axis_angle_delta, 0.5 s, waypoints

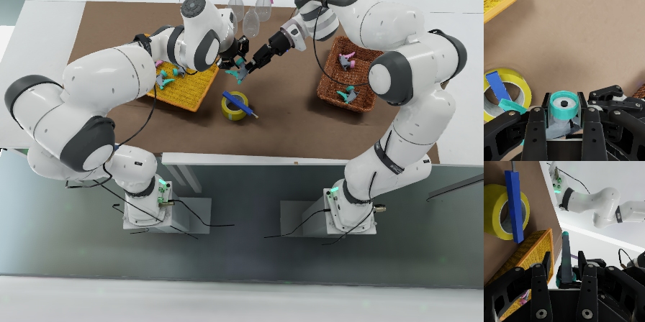R 386 13 201, -55 77 -32, -38 11 92, 41. L 407 46 209, 24 -34 -91, 54 -73 42, 32. Camera -278 19 1054, 33 1 -94, 3 -100 0

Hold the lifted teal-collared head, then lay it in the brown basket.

right position: -1.3 1.7 -0.6; rotation: -0.34 -0.92 -0.20 0.2; gripper: 4.0
left position: 0.0 0.0 0.0; rotation: 0.23 -0.89 0.40 0.1; gripper: 0.0
